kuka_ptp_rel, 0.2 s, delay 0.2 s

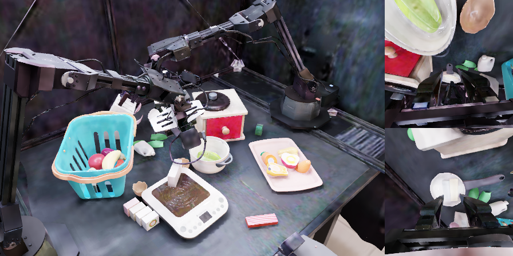R joints -27 32 -17 -11 82 -169, 255 -66 68, 10 -21 -97, -80 56 -20, 39. L joints 7 23 6 27 44 93, 131 -28 67, 35 -28 -89, 26 94 -20, 40. Camera -493 421 624, 63 -51 -58, -63 -78 0

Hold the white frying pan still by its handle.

R: PTP_REL {A1 0.06, A2 0.08, A3 1.37, A4 -0.11, A5 -1.66, A6 -0.11}
R: GRIP(38.5)
L: PTP_REL {A1 0.53, A2 1.90, A3 -0.55, A4 0.53, A5 -1.52, A6 -0.36}
L: GRIP(39.6)
